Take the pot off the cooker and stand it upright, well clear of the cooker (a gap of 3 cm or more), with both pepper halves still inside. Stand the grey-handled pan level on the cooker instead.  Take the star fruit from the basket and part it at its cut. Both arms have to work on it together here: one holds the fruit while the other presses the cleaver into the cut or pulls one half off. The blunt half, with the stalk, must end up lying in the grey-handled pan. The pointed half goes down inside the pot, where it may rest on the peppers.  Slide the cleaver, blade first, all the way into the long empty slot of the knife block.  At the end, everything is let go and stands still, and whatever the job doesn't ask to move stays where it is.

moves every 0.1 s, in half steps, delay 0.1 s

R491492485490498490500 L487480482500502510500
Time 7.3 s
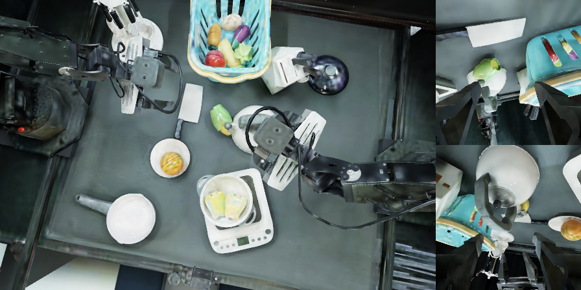C581 R527643278454572552446524419064 L481650306569572505515479597065

R481486473480496481500 L473460462500504520500
R469478463472498479500 L457446433501508528500
R464478460467500477500 L448444414503510530500
R464488458467500477493 L437460402503510530500
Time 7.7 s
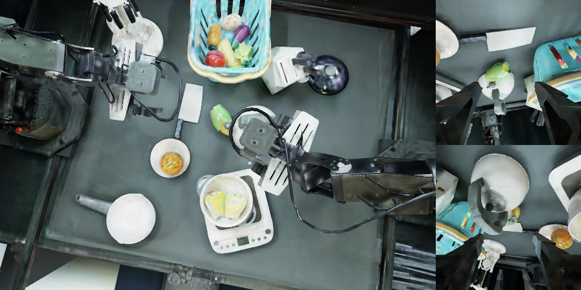C581 R526642275462582544451523416064 L476647301560580503517483597065

R463492456469500477493 L435474400503510528500
R463500456469498477488 L433486398503510528500
R463508456467498477492 L433488398503508526500
R464514458467498477486 L432490396501508526500
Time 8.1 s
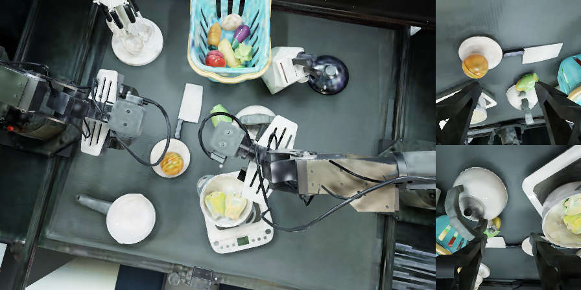C581 R520644266480595524457514411053 L462643282542591502524487596065

R464518458469498477490 L430490395501508526500
R464520458469498477486 L430498395501508528500
R466520457472498479490 L430504395499508529500
R473506472482500489495 L433524400499506527495
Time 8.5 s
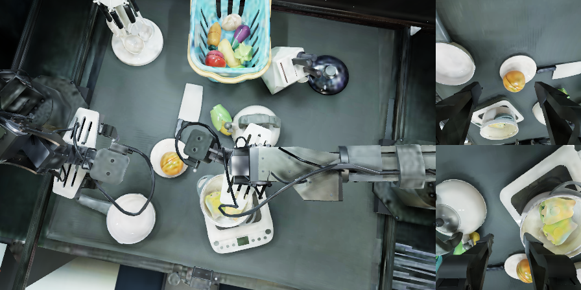C581 R516650259497600506460504408036 L449644264525597501529492595065

R481492487492500499500 L436540404498506525495
R487484494497500505500 L443562413500506522490
R487484498497500507500 L449576420498506523492
R490482500 L459572432497506517491
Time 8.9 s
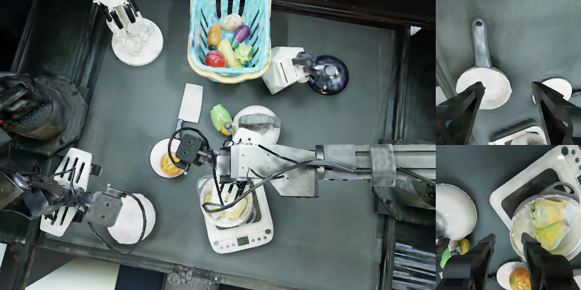C581 R514652257502600501460501408033 L438653248509600500533497594055

R490482500 L466566445499504514495
R490482500 L476540470499502508500
R489482498 L487516486
R489482498 L493502497
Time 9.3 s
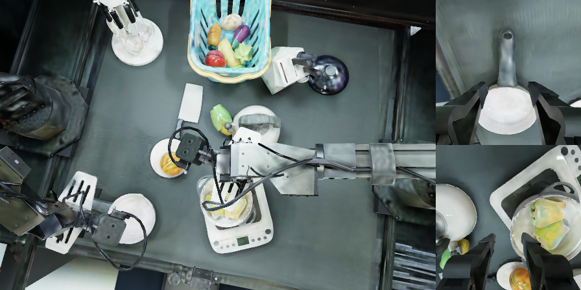C581 R514652257502600500460501408033 L433663240501600499534500594049

R489482498 L496500499
R489482498 L496500499
R489482498 L496500499
R490482500 L496498499
R494486499 L496498499
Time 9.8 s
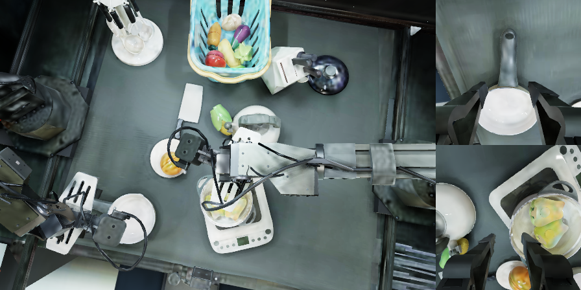C581 R514652257501600500460500408033 L433663240501600499534500594049

R494488499 L496498499
R494488501 L496498499
R496490501 L496498499
R498492500 L496498499
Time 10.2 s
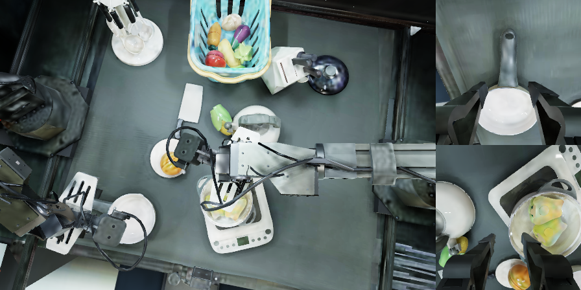C581 R513651257500600500460500408033 L433663240501600499534500594049

R498490500 L496498499
R498490500 L496498499
R498490500
R498490500
R498490500
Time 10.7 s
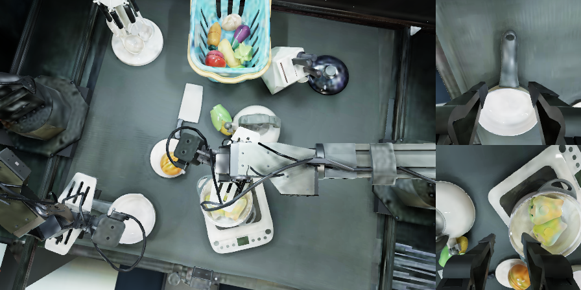C581 R513651257500600500460500408033 L432663240501600499535500594049

R498492500
R498494500
hold
hold
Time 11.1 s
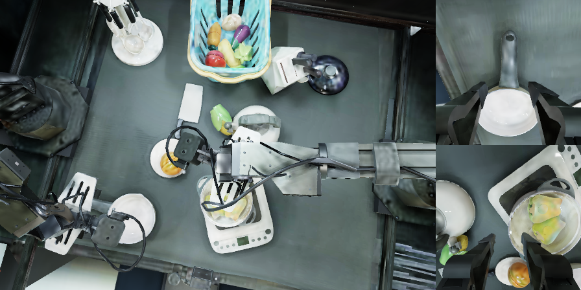C581 R513650257499600500460500408033 L432663240501600499535500594049

hold
L502520500
L503542495
R500524498 L503560495
R498548498 L503566495498500500500
R502562498502502498489 L502558498
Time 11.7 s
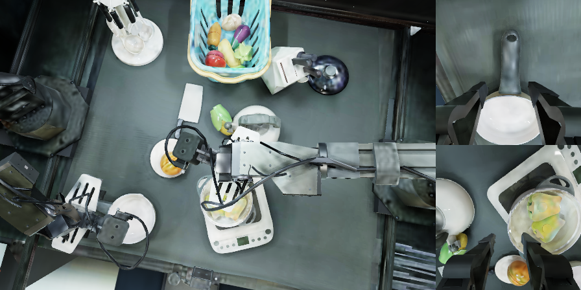C581 R512650257498600500460499408033 L433669239501600499535501594049

R508570497501502494489 L502550498
R509554496501500494472 L500532500500500502460
R512536498501500494477 L500516502500500502460
R512526498501500494490 L502508502500500500466
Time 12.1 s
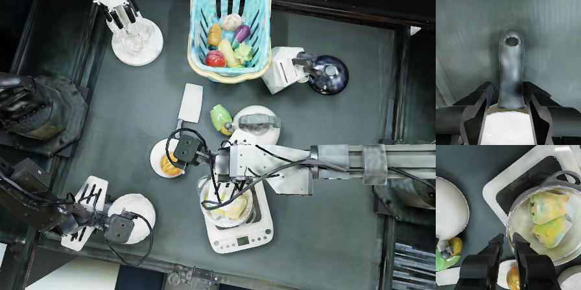C581 R511657257496600500460498409007 L433677238501600498534502594031

R511524496499500494500 L503506504502500500473
R511524496499500494500 L501506504502502500473
R511524496501500492500 L501506504502500502473
R511524496501500492499 L501506504
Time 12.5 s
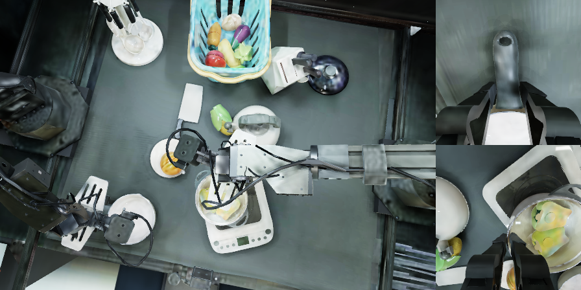C581 R511657257496600500460498409002 L433677238501600498535502594028

R511524496501500492499 L501506504
R511506496501500492499 L500480502
R511488496499500492499 L500452502
R508472497 L504428497
R504460497 L507416493
R502468498 L509442492
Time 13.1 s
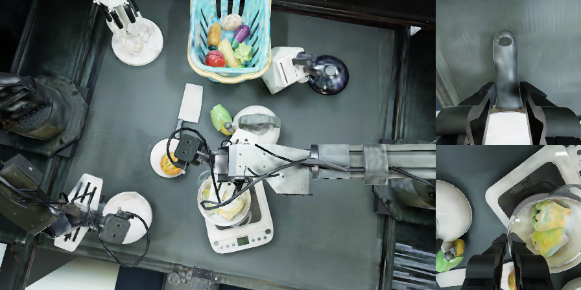C581 R513654257499600500460500409002 L432669240500600500535500594028

R500482498 L507470493
R500494498 L507490493
L509492492
L509494492
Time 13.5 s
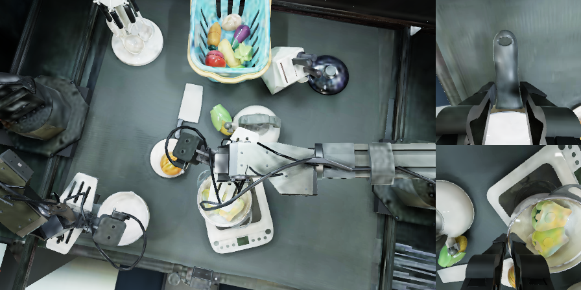C581 R513651257500600500460500409002 L432665240500600500535500594028

L509494492
L509494492
L509494492
L509494492
L509494492
L509494492
L507494493
L505496495
L504498497
hold
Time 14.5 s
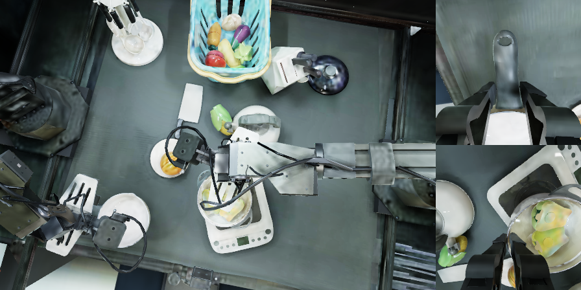C581 R513651257500600500460499409002 L432664239500600499535501594028

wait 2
R533500492500496500499 L529492503
R564498484500494502499 L556488508
R602500477500488500499 L584484513
R623506470500484498499 L596484515
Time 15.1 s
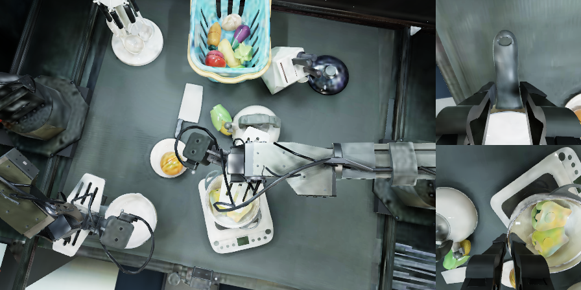C581 R519650256498600500461499408002 L439662239501600498535501594028

R634510465501484496499 L601488516
R636512467501484496499 L601492516
R636514467501484496499 L601496516
R637514469501484496499 L600500514
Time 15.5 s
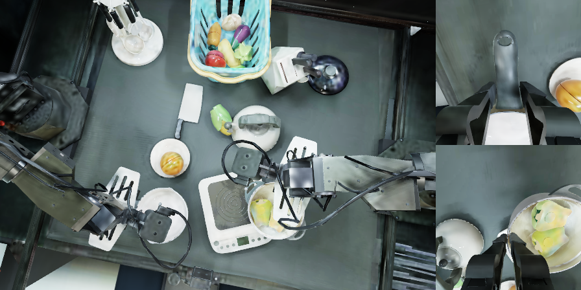C581 R541648250496600500469498405002 L456660242501600499535501594028

R637522469499484494499 L600502514
R635528471501484492499 L602502514
R598558480501488492499 L602502514
R565586488501492492499 L602502514
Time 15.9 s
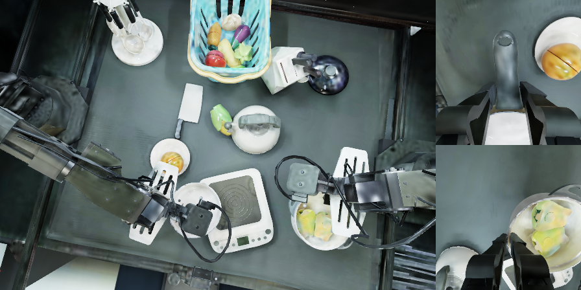C581 R562648245495600499477498403002 L475660244501600499535501594028

R536600496501496492499 L602502514500500498490
R524598498501498492499 L600504514
R522582498502498489499 L569520510
R524566498502498489499 L536536506
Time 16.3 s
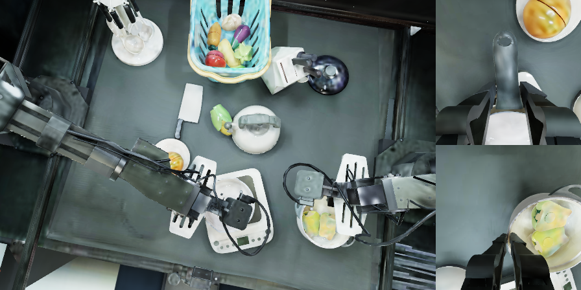C581 R566661244494600499479498402002 L492661247501600499534500594028

R524544498502498489499 L512536500
R522532498501500492499 L506530497
R520526500500500490499 L502516500
R518522501502498489499 L498510502
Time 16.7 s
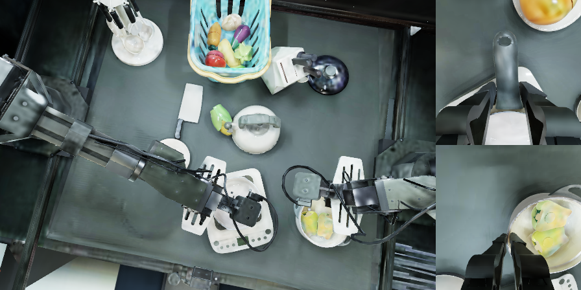C581 R567665244494600499480498402002 L495667247502600499534500594028

R518522501502500489499 L494504503
R518522501502500489499 L494504503
R518522499501500492499 L494504503
R518522499501498492499 L494504503
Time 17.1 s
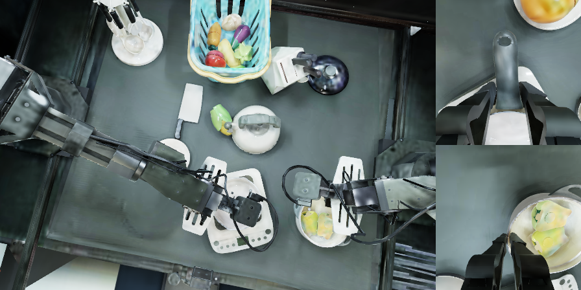C581 R567665244495600499479498402002 L496667247502600499534500594028

R518522501502498489499 L494502503
R518520501502498489499 L494502503
R518520501502498489499 L494502503
R518520499500498490499 L494502503
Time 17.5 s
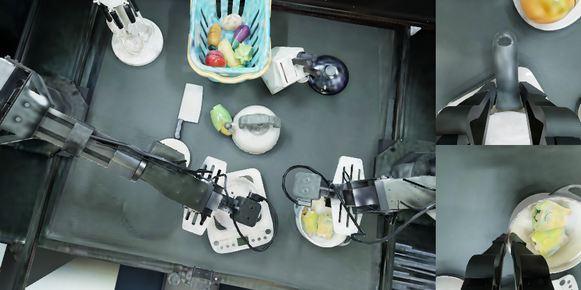C581 R567665244495600499479498402002 L496668247502600499534500594028

R516520499501498492499
R516520501502500491499
R516520501502500491499
R518520501502498489499
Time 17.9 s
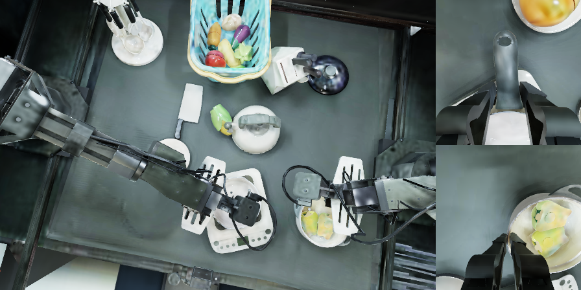C581 R567665244495600499479498402002 L495668247501600499535500594028

R518520499500498490499 L502496500
R516520499501498492499 L502496500
R516520501502498491499 L502496500
R516520501502498491499 L502496500
R518520501500498490499 L500496500
R518520499500500490499
R518520499500500490499
R516520501502500491499
